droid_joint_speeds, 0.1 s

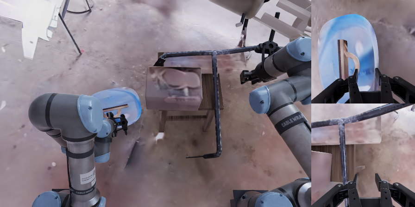R joints -70 -80 -106 -70 95 19, 487 -369 522, 19 16 -97, 3 -99 -16, 46. L joints -95 -134 -141 28 92 73, 451 261 94, 41 1 -91, -89 -21 -40, 46. Camera 0 3 1381, 41 1 -91, 1 -100 -1

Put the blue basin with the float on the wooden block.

[-0.31, 0.06, 0.07, -0.16, 0.07, -0.31, 0.48, -0.08, -0.07, 0.03, 0.04, 0.11, -0.08, 0.47]
